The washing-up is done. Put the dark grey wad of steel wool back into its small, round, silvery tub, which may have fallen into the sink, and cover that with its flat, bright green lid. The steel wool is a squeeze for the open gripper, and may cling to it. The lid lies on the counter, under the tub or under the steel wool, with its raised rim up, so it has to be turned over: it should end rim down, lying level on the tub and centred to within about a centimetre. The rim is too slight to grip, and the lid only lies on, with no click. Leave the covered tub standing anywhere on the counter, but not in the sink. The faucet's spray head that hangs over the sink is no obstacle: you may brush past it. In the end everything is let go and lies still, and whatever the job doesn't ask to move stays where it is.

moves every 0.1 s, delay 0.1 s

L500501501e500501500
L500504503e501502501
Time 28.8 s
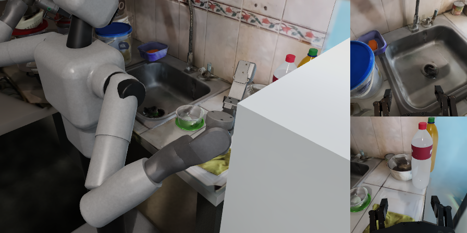C536 R551619438543527586589503455072e458646374 L407620602578556529534501406072e321624526

L501508506499499499500e501505502
L502513508497498498500e502508503
L503518510497498498500e503510504
L504522512497498498500e504512505
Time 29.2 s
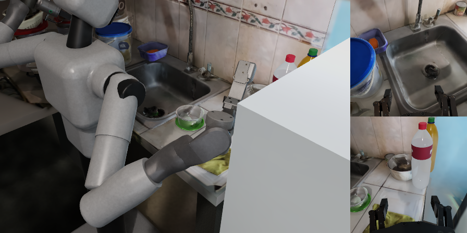C536 R551619438543527586589503455072e458646374 L408624605578555529536498407072e322626527

L506526514496498498500e505514507
L509530514495498498500e506515508
L512534513495499498500e507516509
L515538512495499498500e508518509
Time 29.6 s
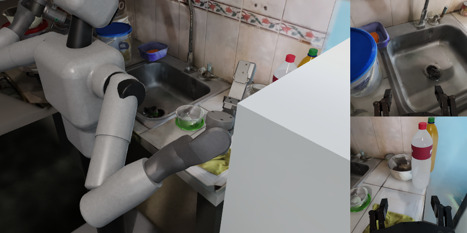C536 R551619438543527586589503455072e458646374 L410635611578555529539492408072e324631529

L519541511495499498500e509518510
L523543509495500499500e510518512
L526545506495501500500e512519513
L530546502495502500500e513519514
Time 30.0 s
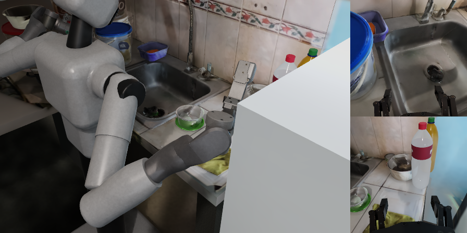C536 R551619438543527586589503455072e458646374 L417653615579556526541485410072e328639533

L533547499495502501500e514518514
L536548496496503502500e514517516
L538547492496504503500e515516516
L539546489497505503500e516515517
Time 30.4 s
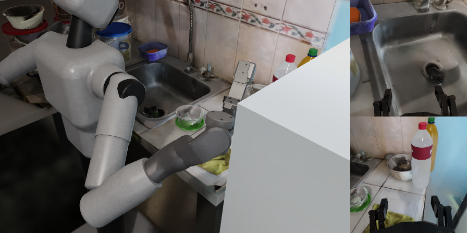C536 R551619438543527586589503455072e458646374 L431673615578560521539481410072e333646539

L540543486498506504500e516513516
L539542483499506504500e517512516
L538539481500506504500e516511516
L536538479501507505500e517509516
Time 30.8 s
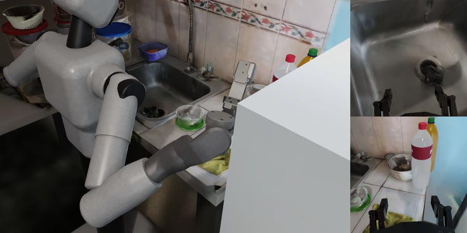C536 R551619438543527586589503455072e458646374 L446691609575564514533481408072e340651545

L534535479502507506500e517508516
L531532479502507506500e516506516
L528529479503507505500e515505515
L525527480504507505500e514503513
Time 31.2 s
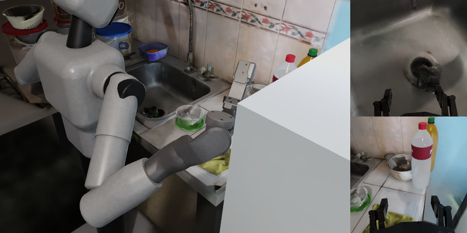C536 R551619438543527586589503455072e458646374 L459705601571570509526487404072e346655551

L521525481504507505500e513503513
L518522483504507504500e512502512
L515519485504506504500e510501510
L511516487504505504500e509500509
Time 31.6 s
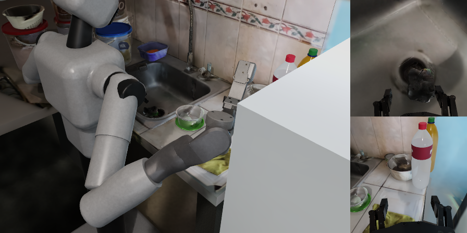C536 R551619438543527586589503455072e458646374 L467715593567574507518494402072e351656556

L509513490504504503500e507500508
L507511492503503502500e506499506
L504507494502503502500e504499505
L502504498e502500503
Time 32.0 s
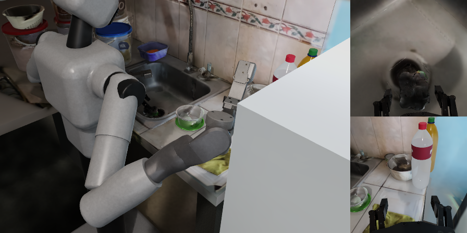C536 R551619438543527586589503455072e458646374 L471720589564576507512499401072e354656558

Le501500501
hold
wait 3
L501504499
L502507499
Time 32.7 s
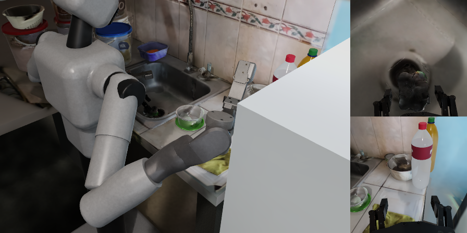C536 R551619438543527586589503455072e458646374 L471721589564577507511500401072e355656559

L503508498
L502504499
L502504500
L502505501
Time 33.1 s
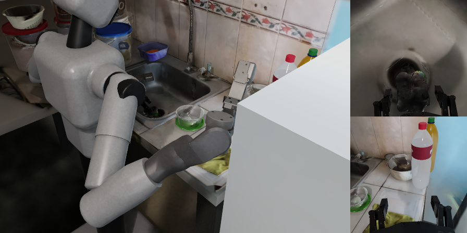C536 R551619438543527586589503455072e458646374 L472724589564577507511500401072e356657558

L502506499
L502505499
L501503499
L501503500
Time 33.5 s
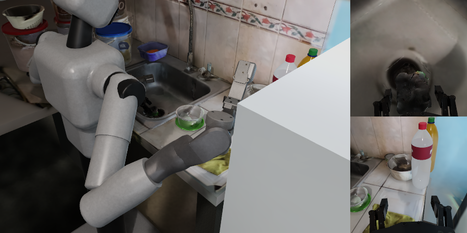C536 R551619438543527586589503455072e458646374 L472726589564577507511500401072e357658558

L501504500
L501504499
L501503499
L502503500
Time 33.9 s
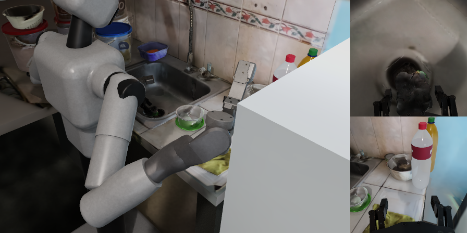C536 R551619438543527586589503455072e458646374 L472727589564577507511500401072e357658558

L502503500
L501502499
L501502499
L501503500
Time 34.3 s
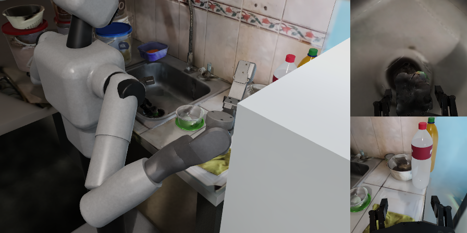C536 R551619438543527586589503455072e458646374 L472728589564577507511500401072e358659558

L501503499
L501503500
L501503500
L501503499
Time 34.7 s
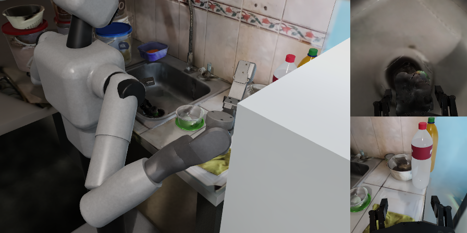C536 R551619438543527586589503455072e458646374 L472730589564577507511500401072e358659558

L502502499
hold
hold
hold
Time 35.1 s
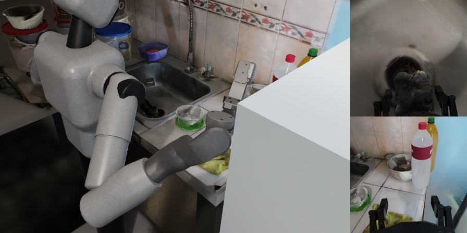C536 R551619438543527586589503455072e458646374 L473731589564577507511500401072e358659558

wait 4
L500500500500500500468
L500500500500500500468
L500500500500500500479
L499501500500500500488
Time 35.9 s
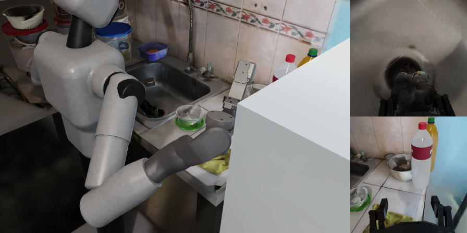C536 R551619438543527586589503455072e458646374 L473731589564577507511500401052e358659558

L499501500500500500488
L499501500500500500488
L499495500
L499489500
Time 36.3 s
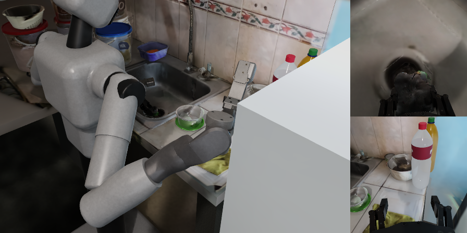C536 R551619438543527586589503455072e458646374 L473730588564577507511500401052e358659558

L501480501
L501475501
L505465494501502499490
L509458488501503500490
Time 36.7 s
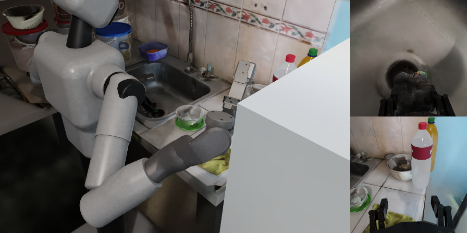C536 R551619438543527586589503455072e458646374 L473723587564577506511499401052e357658559

L513454483501504499490
L517452481501505498490
L516452479501506499490
L517451479501506499490
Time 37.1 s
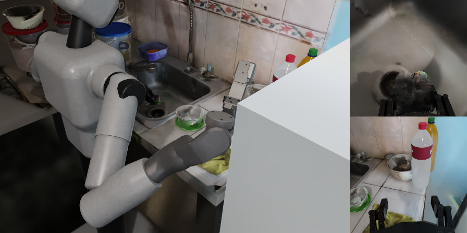C536 R551619438543527586589503455072e458646374 L477706579563577502505499400053e359657561

L518452478501505498490
L518452478501505498490e519489522
L516458481501505498490e514474532
L511465489503504500490
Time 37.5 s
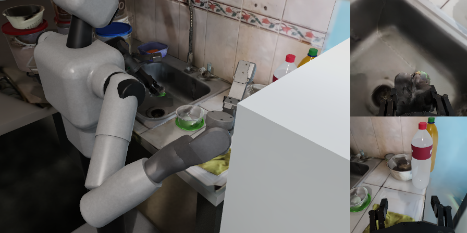C536 R551619438543527586589503455072e458646374 L484687569564577497498498400053e366655567

L506481494
L503492500
hold
hold
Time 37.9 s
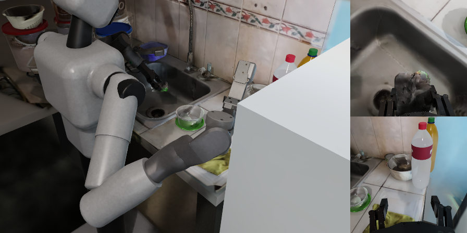C536 R551619438543527586589503455072e458646374 L486681567564577496495500400053e369649574

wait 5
L503499497499501499490e501499501
L512496489498503498490e508499504
L523493478496505497490e519501507
L534488465495508495490e530501509
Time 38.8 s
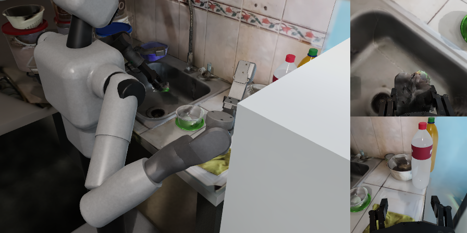C536 R551619438543527586589503455072e458646374 L489680564565576493492498400053e372648575

L540484455495510494490e538498511
L541482447495512495490e545493513
L539483443497513497490e550487513
L536484443499514498490e553480513
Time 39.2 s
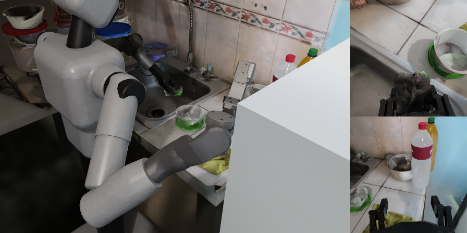C536 R551619438543527586589503455072e458646374 L504674544568570477477491403053e387646579

L530488445501514499490e552473511
L523493453504512501490e549468509
L517499461507510502490e545465505
L513502471508508502490e539465503
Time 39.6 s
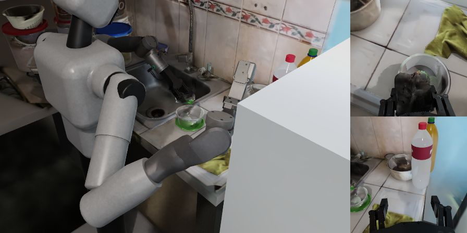C536 R551619438543527586589503455072e458646374 L514670523562571467460492409053e406636583

L509505481508506503490e531469500
L506505490507504502490e523475499
L504502495504502501490e513484499
L502501498e506493499
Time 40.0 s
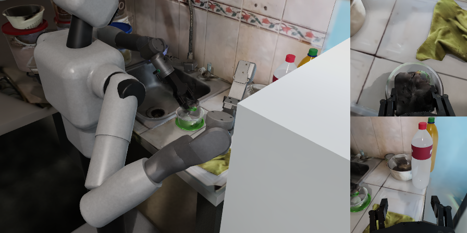C536 R551619438543527586589503455072e458646374 L517672515557576469453499412053e417625583

L502500499
hold
L501499499
L501499498
hold
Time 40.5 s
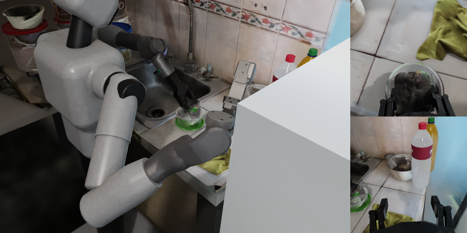C536 R551619438543527586589503455072e458646374 L518672515557577470453500412053e418623583

hold
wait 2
L501505499
L502509498
L500511497
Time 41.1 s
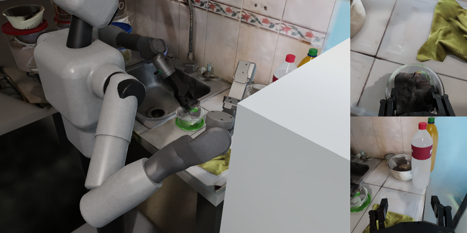C536 R551619438543527586589503455072e458646374 L518673515557576470453500412053e419623583

L500510497e502493501
L500509498e502491501
L500508500
L500507500
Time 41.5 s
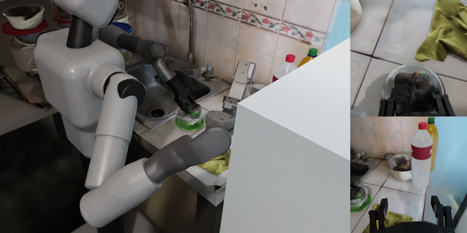C536 R551619438543527586589503455072e458646374 L519676514557576470453500412053e420623583

L500507499
L499507499
L499507499
L499506500
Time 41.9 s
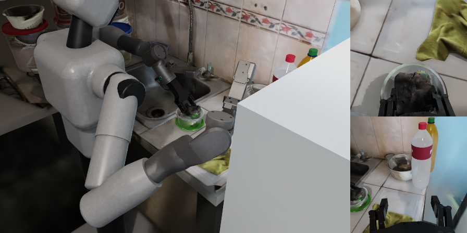C536 R551619438543527586589503455072e458646374 L519679514557576470453500412053e420623583

L499506500e501496500
L499505500e501496500
L499504501
L500504500
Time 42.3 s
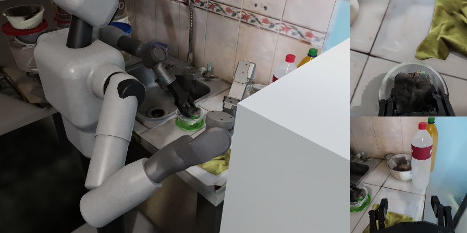C536 R551619438543527586589503455072e458646374 L519681514557576470453500412053e420623583

L500504500
L499504499
L499504499
L499505500
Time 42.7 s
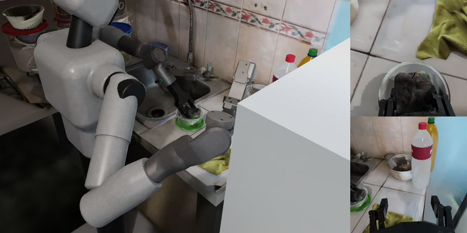C536 R551619438543527586589503455072e458646374 L519682514557576470453500412053e420623583

L499505500
L499505500
L499505500
L499505500
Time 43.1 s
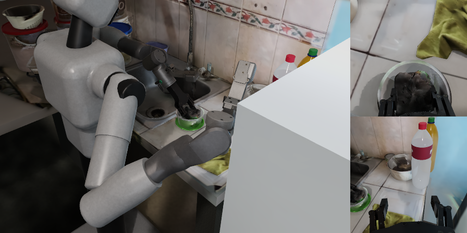C536 R551619438543527586589503455072e458646374 L519683514557576470453500412053e420623583

L499503500
hold
hold
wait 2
L500501500500500500516
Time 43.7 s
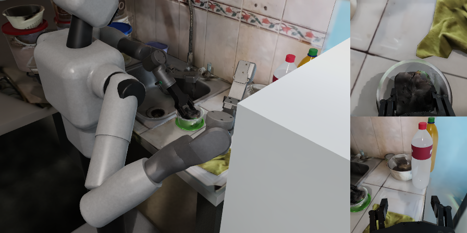C536 R551619438543527586589503455072e458646374 L519684514557576470453500412053e420624583

L500501500500500500516
L500500500500500500511
hold
hold
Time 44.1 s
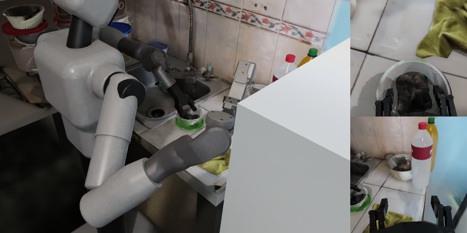C536 R551619438543527586589503455072e458646374 L519684514557576470453500412067e420624583

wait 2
L500495500
L500490500
L499482499501501499500
L497477498
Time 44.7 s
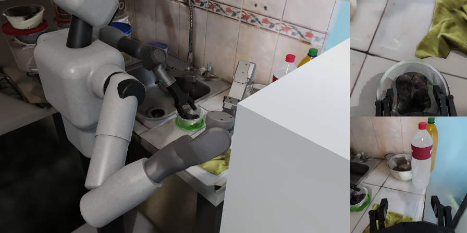C536 R551619438543527586589503455072e458646374 L518682513557577470453500412067e420623583

L494483495503502498500
L493491493505503497500
L490496492504504497500
L491497493504503498500
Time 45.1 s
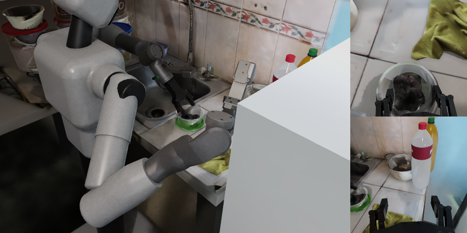C536 R551619438543527586589503455072e458646374 L516676511558576471450505413067e420620583

L492498495503502498500
L493498494503503498500e500491501
L493498495503502499500e500490501
L496498498
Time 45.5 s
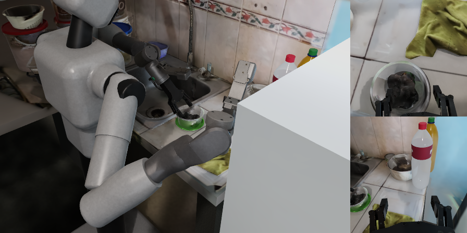C536 R551619438543527586589503455072e458646374 L513675509559576473447510416067e420619584

L496499496501502499500
L495499496502502499500
L494499496502502499500
L495499497
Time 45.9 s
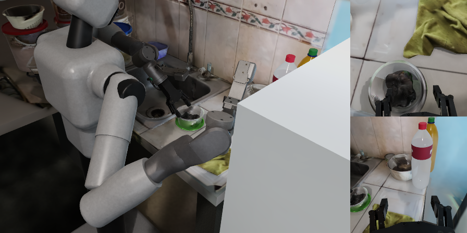C536 R551619438543527586589503455072e458646374 L511675508560576473446513417067e420618584

L496499497502501499500
L497499498
L496500497501502499500
L496500497e500493501
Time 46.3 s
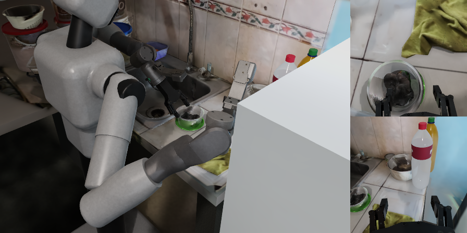C536 R551619438543527586589503455072e458646374 L510674507560575474445516418067e420618584

L496500498501501499500e501493501
L497499500
L497499499502501500500
L498499499
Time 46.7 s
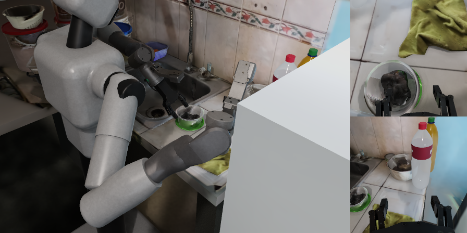C536 R551619438543527586589503455072e458646374 L508674506561575474444517419067e420616584

L497499497501501499500
L497499497501501499500
L497499497501501499500
L497500498502501499500
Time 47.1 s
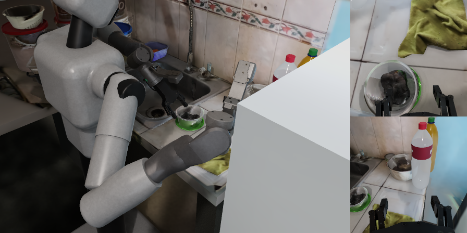C536 R551619438543527586589503455072e458646374 L508674505561575475443519420067e420616584

L497500498
L498500498
hold
hold
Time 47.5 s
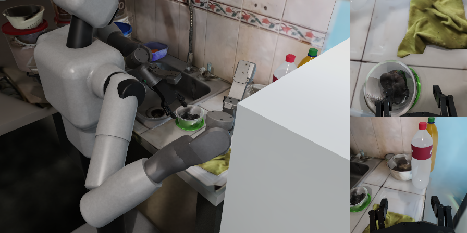C536 R551619438543527586589503455072e458646374 L507674505562575475443521421067e420616584

hold
L500504499500501500465
L502508499500501500465
L503510499500500500477
L503509499500499500495
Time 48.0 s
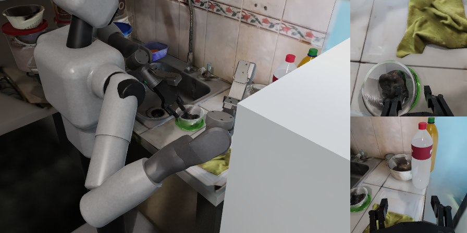C536 R551619438543527586589503455072e458646374 L507676504562575475442521421035e420616584

L502508499
L502508499
L502507500
L502506500
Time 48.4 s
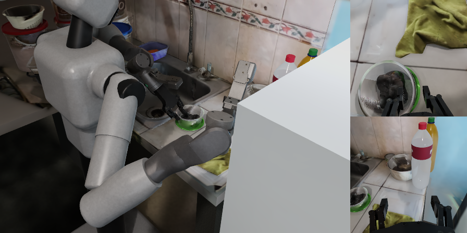C536 R551619438543527586589503455072e458646374 L508679504562575475443521421033e422618583

L502506499
L502506499
L502505499
L502504499
